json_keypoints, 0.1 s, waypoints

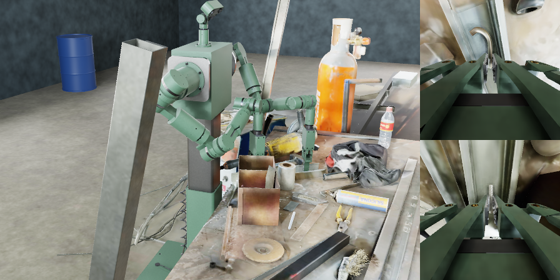R 302 4 22, -1 0 -100, 56 -83 0, 7. L 512 146 27, 0 0 -100, 33 -95 0, 8. Base. Camera 719 -1844 892, -31 89 -34, 94 33 0
{"right": {"points": [302.7, 3.9, 141.6, 294.4, 15.1, 21.6, 309.8, -7.5, 21.6]}, "left": {"points": [512.5, 145.8, 146.7, 516.9, 133.2, 26.6, 507.8, 159.4, 26.8]}, "base": [0.0, 0.0, 0.000]}

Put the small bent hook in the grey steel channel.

{"right": {"points": [302.0, 4.5, 141.7, 290.8, 19.7, 21.8, 311.4, -10.5, 21.6]}, "left": {"points": [512.4, 145.8, 146.7, 518.1, 129.3, 26.7, 506.5, 162.9, 26.7]}, "base": [0.0, 0.0, 0.001]}
